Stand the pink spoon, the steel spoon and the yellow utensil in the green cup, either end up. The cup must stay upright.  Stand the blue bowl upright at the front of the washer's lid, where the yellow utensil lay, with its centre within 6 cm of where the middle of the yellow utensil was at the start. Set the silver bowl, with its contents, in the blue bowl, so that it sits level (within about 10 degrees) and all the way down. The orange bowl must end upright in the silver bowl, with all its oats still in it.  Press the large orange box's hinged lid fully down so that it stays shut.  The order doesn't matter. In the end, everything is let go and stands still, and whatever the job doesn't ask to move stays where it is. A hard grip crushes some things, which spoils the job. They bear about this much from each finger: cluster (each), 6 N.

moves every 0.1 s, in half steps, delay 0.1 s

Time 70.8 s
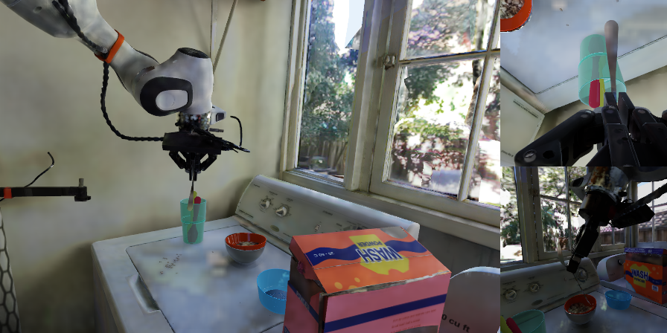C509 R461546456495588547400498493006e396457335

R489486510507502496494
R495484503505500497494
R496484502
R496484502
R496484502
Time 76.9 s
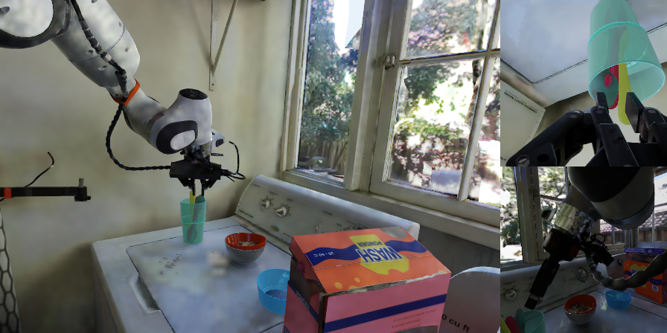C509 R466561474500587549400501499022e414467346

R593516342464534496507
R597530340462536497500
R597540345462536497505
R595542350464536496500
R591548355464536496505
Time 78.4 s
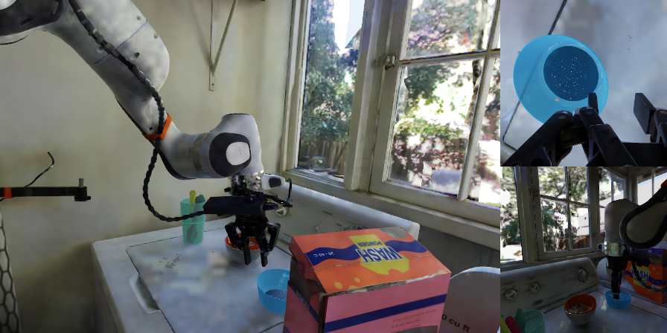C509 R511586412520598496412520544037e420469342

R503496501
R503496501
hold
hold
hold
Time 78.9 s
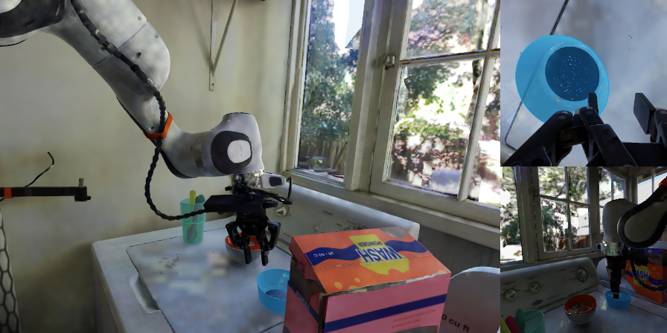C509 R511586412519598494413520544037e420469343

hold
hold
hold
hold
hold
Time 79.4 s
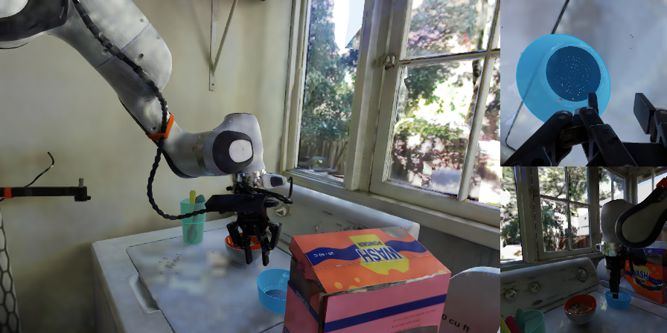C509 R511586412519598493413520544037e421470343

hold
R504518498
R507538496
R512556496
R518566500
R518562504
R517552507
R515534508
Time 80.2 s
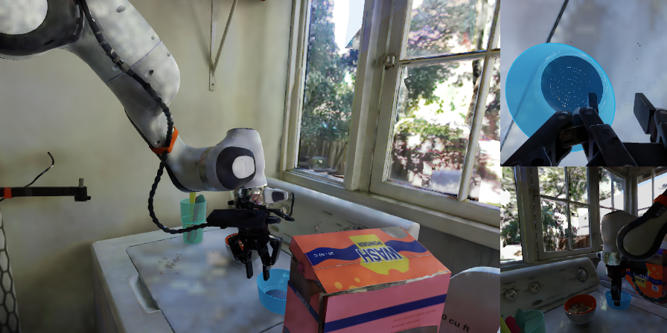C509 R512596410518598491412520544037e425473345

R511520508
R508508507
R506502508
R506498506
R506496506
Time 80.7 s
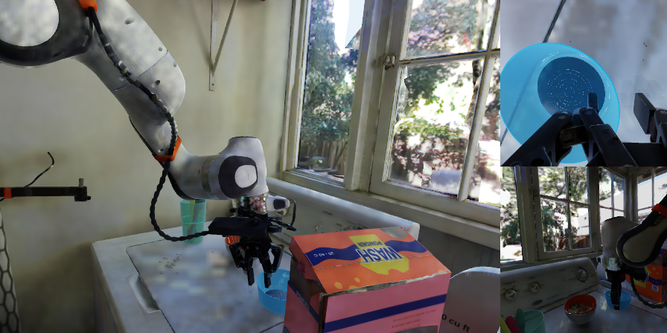C509 R513599410518598492412520544037e427475346

R506496506505498497463
R503496505504498498463
R502498504504498498465
R502498504504500498474
R502498504504500498484
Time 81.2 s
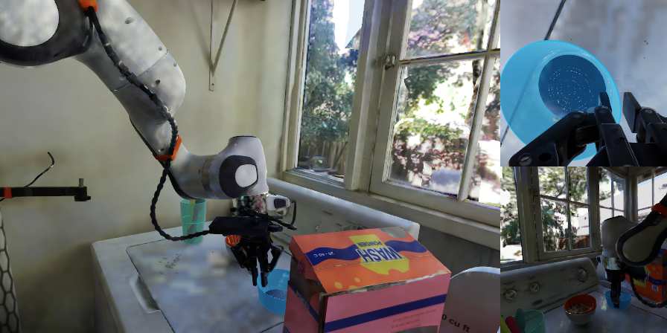C509 R514598411518598492413520544007e427475346

R502498504504498498493
R502486504
R500474500
R475450504502494499500
R449428511501488497497
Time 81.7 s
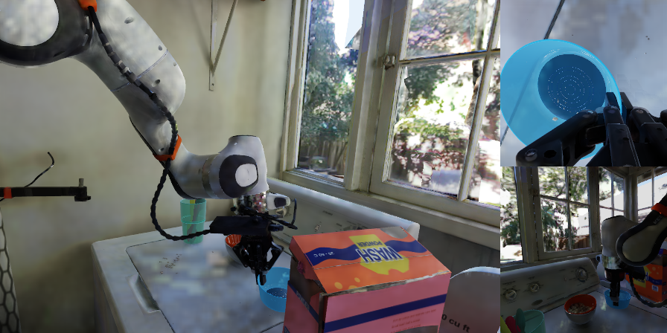C509 R514596412520598494413521544003e424473345

R398424520501476497497
R354430523498466496497
R323444521495460496497
R313456520494458494497
R313474515496456493497
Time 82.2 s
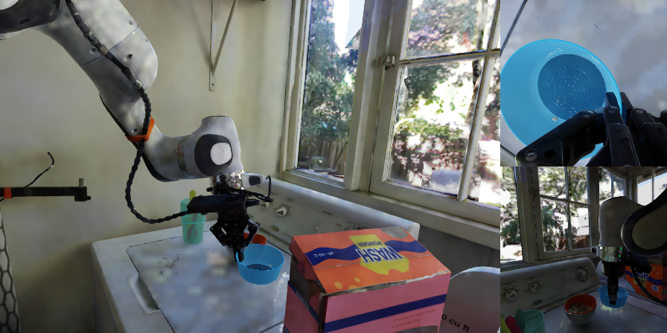C509 R490586422523597498406523526003e413465342

R317484513498456492497
R327500510498458492497
R334512511497462490497
R359520507498468492497
R380524505499474494497
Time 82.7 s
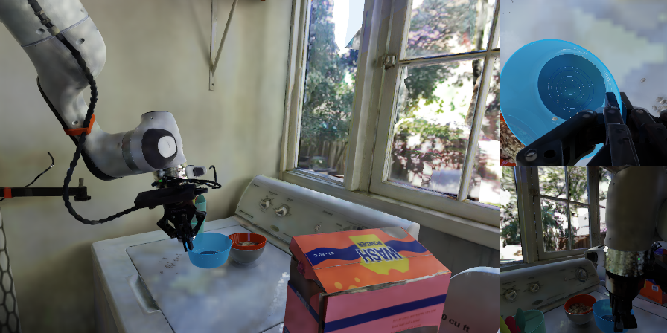C509 R461588428527596502404527503003e401460340

R418518498500482496497
R448512496500488496497
R473502492502494495497
R486494491
R494490492
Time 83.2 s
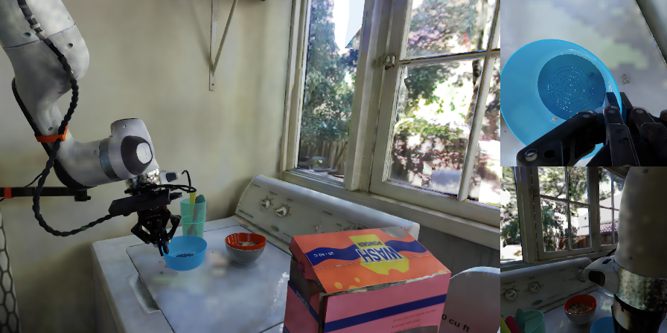C509 R450592430528596504404528495003e398459341

R495490491
R495488491
R495488491
R495490491
R496492493
R497496495
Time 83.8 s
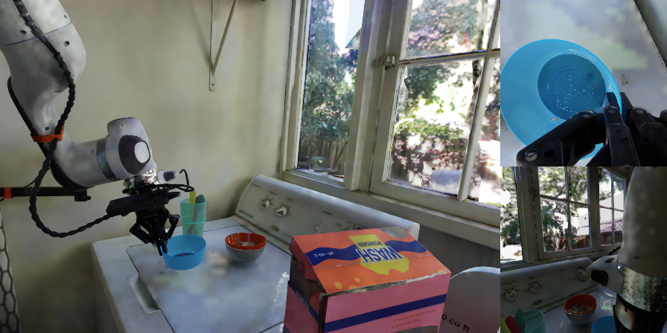C509 R450591429529596505405529495003e397458340

hold
hold
hold
hold
R502502504
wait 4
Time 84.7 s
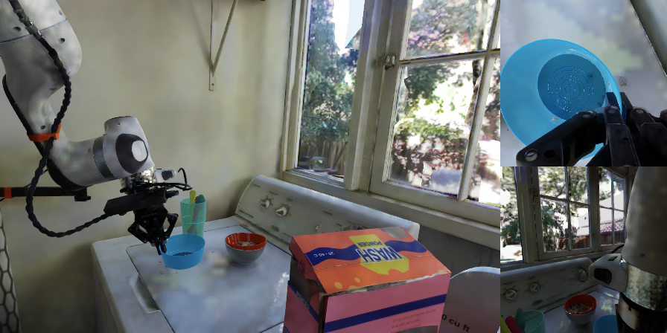C509 R449591428529595505405530495003e397458339

hold
R501512502
R499522503
R498532501
R497538499
R499538498
R500534500
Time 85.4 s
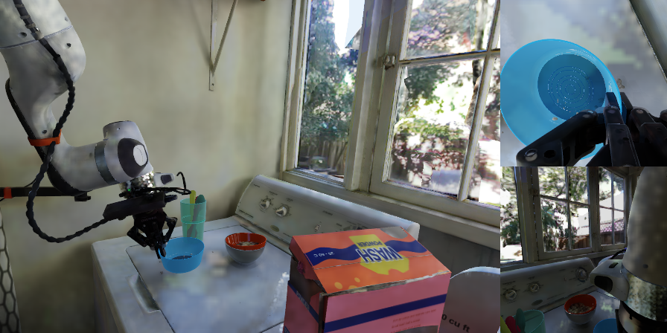C509 R449595428530595505405530494003e398459341

R503526501
R503522501
R504518503
R504516503
R504512503
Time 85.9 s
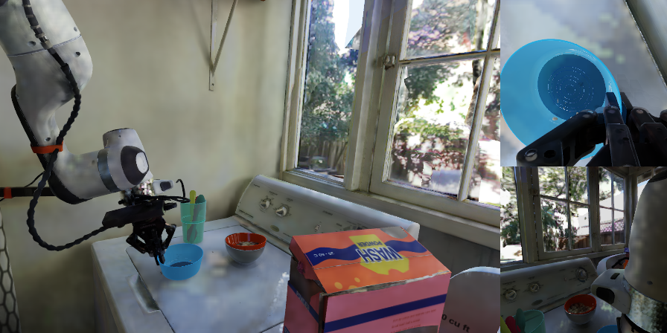C509 R448598428529595505405530495003e401460342

R505508504
R506506503500500500535
R506504503500500500535
R505504504500500500533
R502504504498500501524
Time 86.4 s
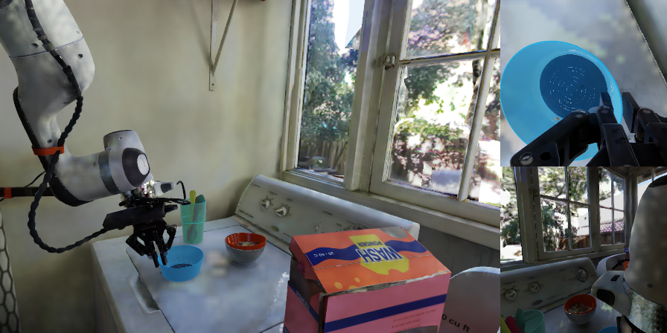C509 R449599428529595505405530495022e401460343

R497502504498500501515
R498502501498500501507
hold
hold
hold
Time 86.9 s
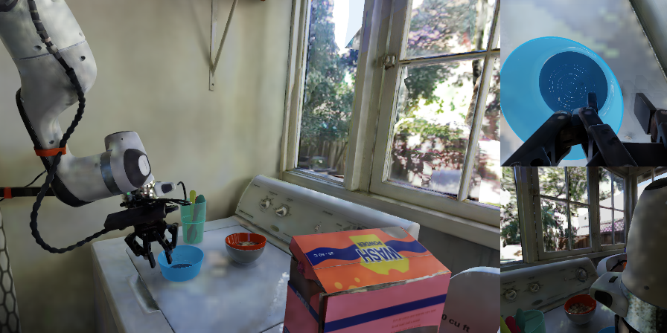C509 R449600428529596505405529495038e402461343

hold
hold
hold
hold
hold
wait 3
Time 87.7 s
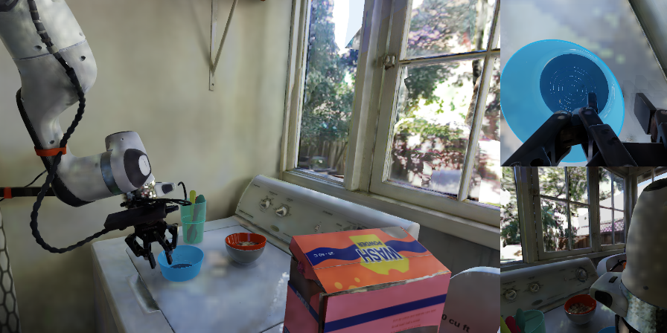C509 R449600428529596505404529495038e402461343

R496486500
R493474499
R494444501
R496414500
R536400517499498498500
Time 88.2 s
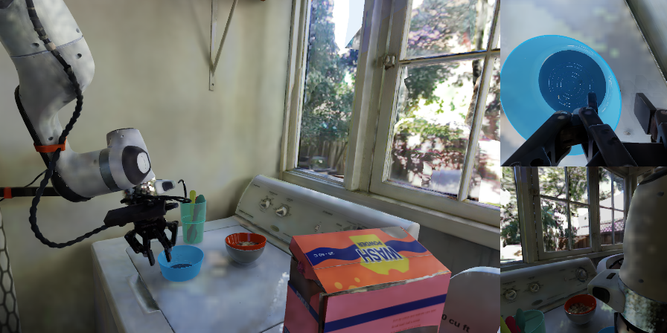C509 R448595429527596504404527496038e400460342

R575398530497498499500
R615416546498498501505
R637438559497498504505
R644466566497498506506
R646490574496498509500
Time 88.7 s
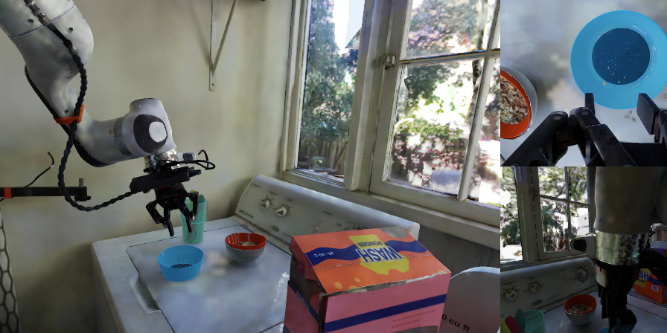C509 R468576438528596503404528495044e402461342

R630510571498498508500
R617520567498498508500
R588522551498500505500
R566520540
R543514525
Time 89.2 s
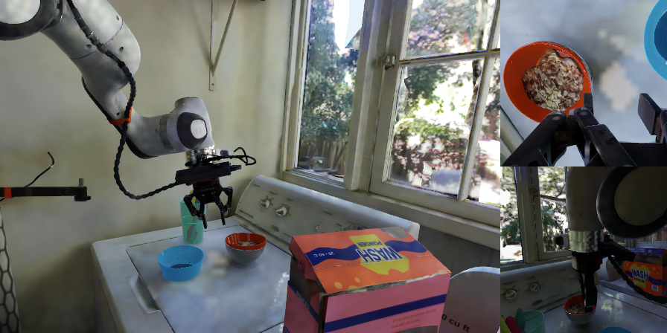C509 R483578446524597502403524494045e413468349

R530508514
R521506505
R514504501
R513504500
R512506498
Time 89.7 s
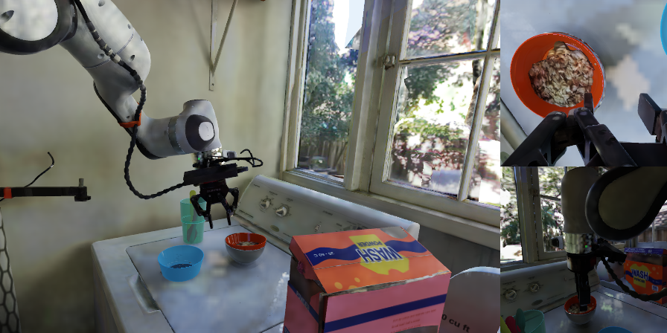C509 R485578448524597502403524495045e415470351

R511506499
R511506499
R510504497
R508500498
R504498498
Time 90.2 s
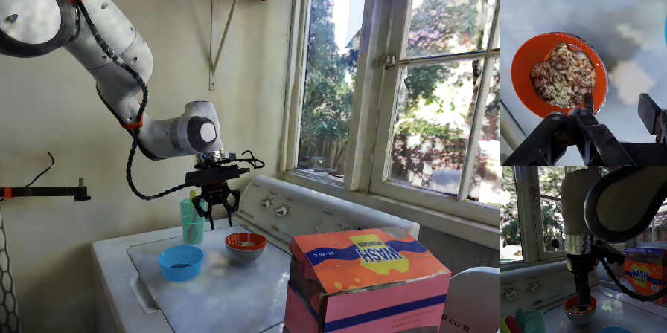C509 R486579448523597501403524494045e416471351

hold
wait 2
R507518501
R512536501
R517554502
R522564507
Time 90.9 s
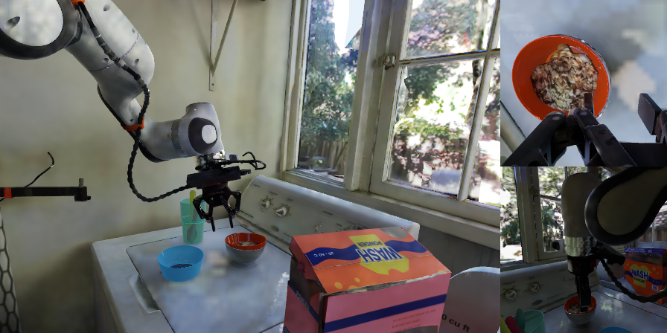C509 R487582447524597500403524493045e417472352

R522560511
R518552513
R514534513
R509522513
R506510511
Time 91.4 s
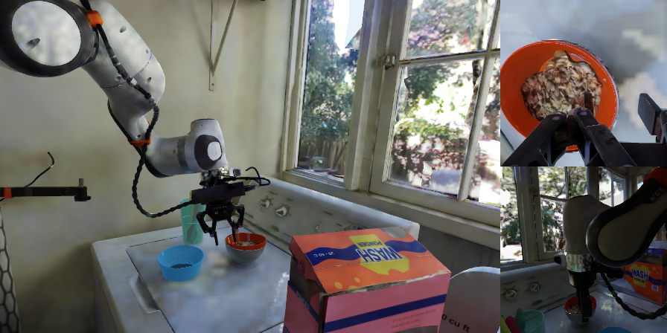C509 R490591447523597500403523492045e421476354

R505502509
R503500510
R502498508
R502498508504504498460
R500498504502504499460
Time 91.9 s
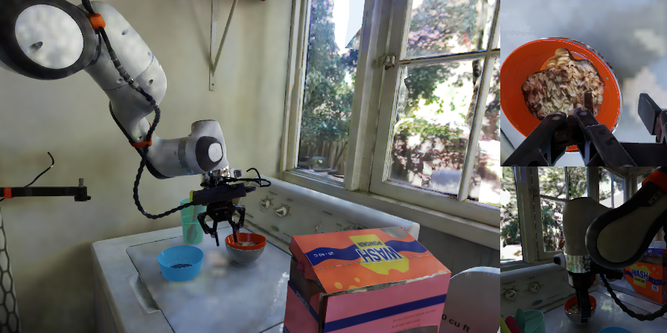C509 R490591448523597501403523492043e422476355

R500498504502504499460
R498500505502504499467
R497500504502504499476
R497502504502504499485
R497490504502502499493
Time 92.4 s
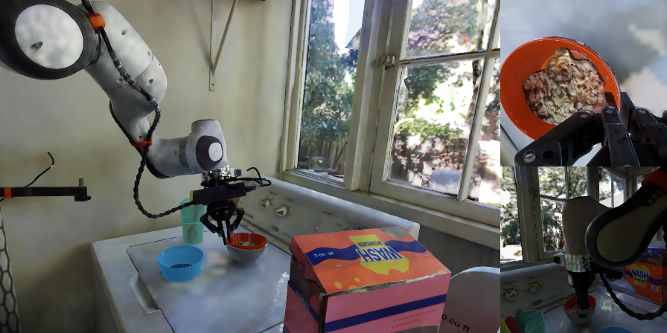C509 R491590448524597501403524493006e421476355

R496482502502502499494
R492452498502500499494
R486424494
R457404478
R424394459502500499494
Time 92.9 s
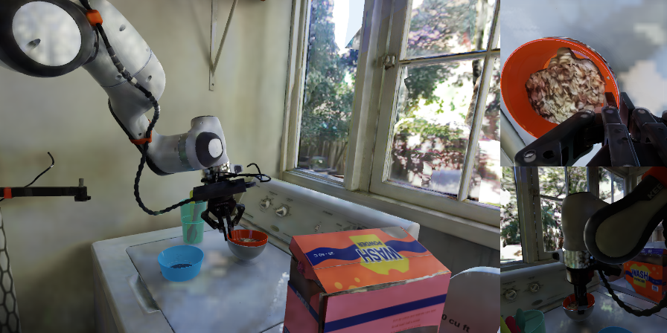C509 R491585450525597502404526494006e418473353

R390406438
R369424420499502498494
R360448407499502498494
R355466402501504497494
R360488402503502496494
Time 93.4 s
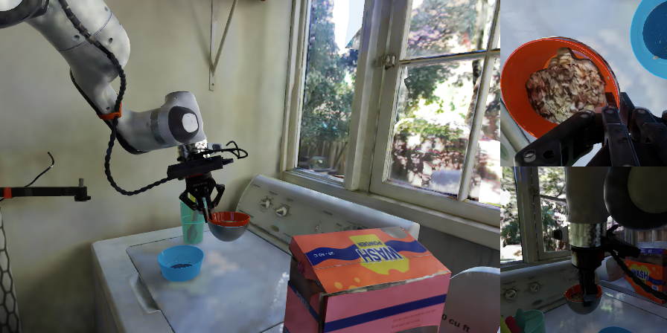C509 R472572443527596503404527493006e406463344

R364504405504502495494
R381514416505502497494
R397516425505504497494
R425510440505504497494
R446504454
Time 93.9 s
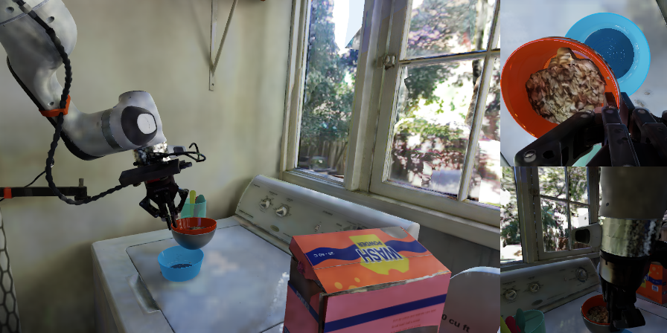C509 R452576432529596504405529493006e392456336

R469496467
R482492478
R489488483
R491488487
R492488489
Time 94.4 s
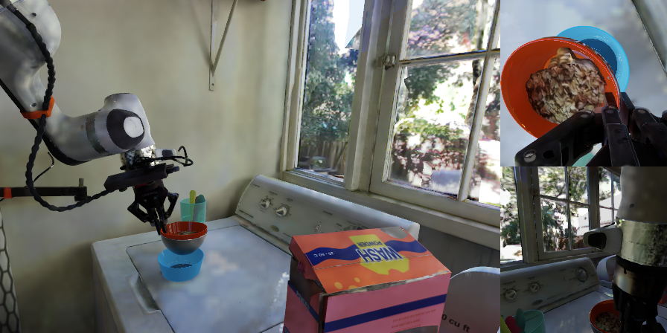C509 R449577429530595504405530494006e389455334

R492488489
R492490489
R493492490
R496494493
R499498498
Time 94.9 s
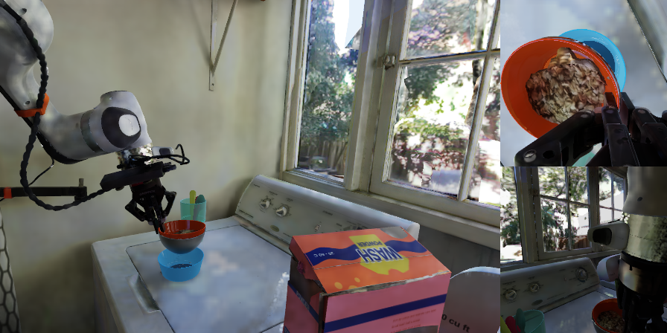C509 R448576428530595505405530496006e387455332

hold
R504504503
R504504503
R502504504
R500504504
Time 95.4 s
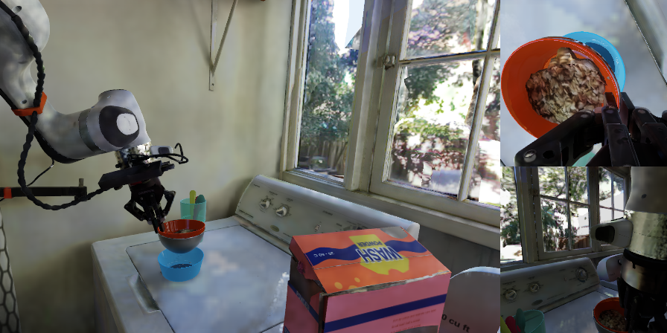C509 R448575427530595505405531496006e386454332

R500504504
R500504504
R502504504
R502502504
R502502504
R502500504
R502498504
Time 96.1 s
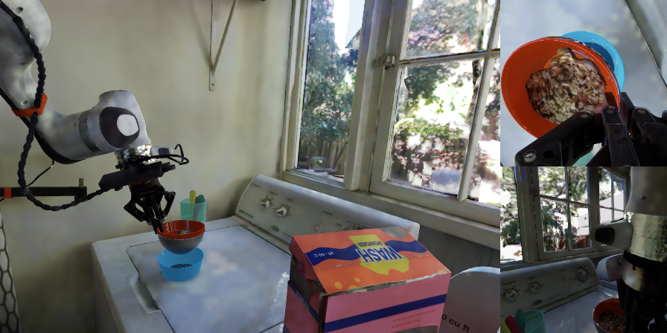C509 R448576428530595505405530495006e386454332

R502498504
R502498504
hold
hold
hold
hold
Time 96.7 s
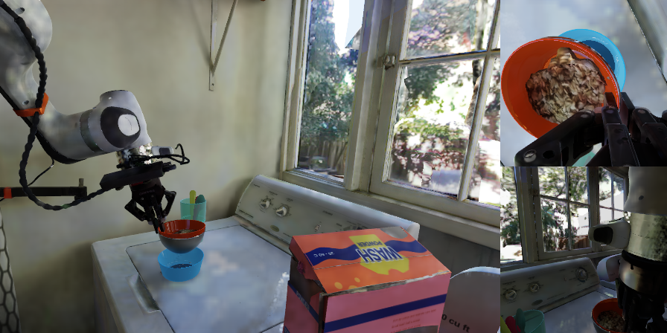C509 R448576428530595506405530495006e387455333

hold
R501512497
R501526497
R501540497
R501552497
R504554498
R504554498
R503548496
